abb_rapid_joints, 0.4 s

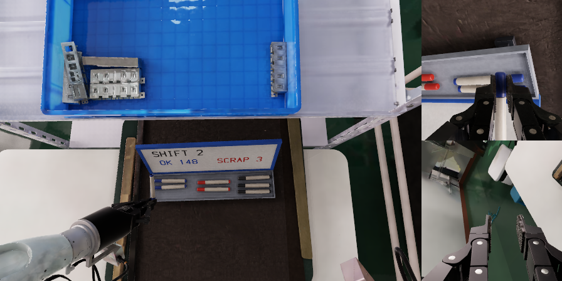R joints 86 -36 -93 53 -16 -91 32, 252 -59 383, -17 94 -29, 46 -18 -87, 23. L joints -71 41 61 -80 107 56 77, 438 227 116, 29 -31 -91, 22 94 -25, 10. Camera 452 25 871, 22 6 -97, 5 -100 -5
T_ROB_R: MoveAbsJ [85.5,-35.5,-93.4,53.3,-15.9,-90.7,31.9], vmax, fine, tool0;
T_ROB_R: g_MoveTo 23.3;
T_ROB_L: MoveAbsJ [-71.5,40.8,61.3,-80.1,106.5,56.5,76.6], vmax, fine, tool0;
T_ROB_L: g_MoveTo 9.6;

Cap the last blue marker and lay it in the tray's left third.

T_ROB_R: MoveAbsJ [86.8,-35.6,-96.4,53.3,-14.1,-90.4,30.7], vmax, fine, tool0;
T_ROB_R: g_MoveTo 24.4;
T_ROB_L: MoveAbsJ [-77.2,46.3,65.4,-80.3,113.2,63.2,75.6], vmax, fine, tool0;
T_ROB_L: g_MoveTo 0.0;
